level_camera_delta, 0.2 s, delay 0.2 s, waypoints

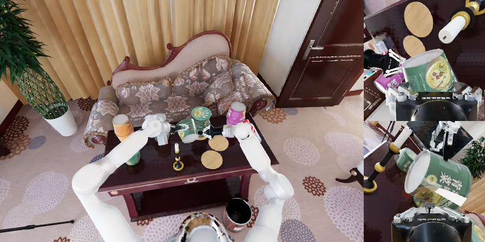R 59 939 783, -92 34 22, -8 -69 72, 0. L -13 878 755, 53 69 50, -84 52 17, 96. Camera 1111, -2 72 69, 100 3 0

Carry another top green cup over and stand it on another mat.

R608520508493509509500 L618550485526533526498
